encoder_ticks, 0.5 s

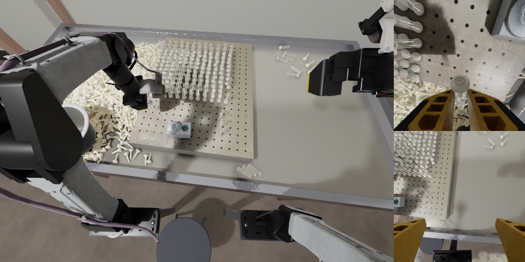R joints -13 76 99 -83 -6 -11, 275 -279 367, 50 -1 -86, -1 -100 0, 94. L joints 0 112 91 -65 7 79, 386 208 141, 6 -12 -99, -98 -18 -4, 14. Camera 54 2 608, 43 2 -90, 2 -100 -1
1894,2912,3171,1103,1979,1922,94,2043,3328,3083,1306,2130,2949,14

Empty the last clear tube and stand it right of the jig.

1894,2912,3171,1103,1979,1922,94,2174,3247,3005,1312,2104,2917,9
